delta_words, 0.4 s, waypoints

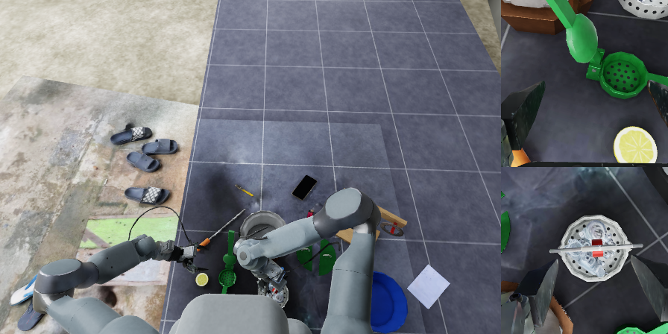R 77 1199 143, 28 94 -20, -58 0 -81, 63. L -208 1302 259, 76 65 -2, 4 -8 -100, 84. Camera 1434, -1 87 49, 100 1 0

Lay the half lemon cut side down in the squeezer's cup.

R right 0 tipaway 0 open 1 L left 89 down 62 near 55 tipaway 5 cw 15 tipleft 4 open 1
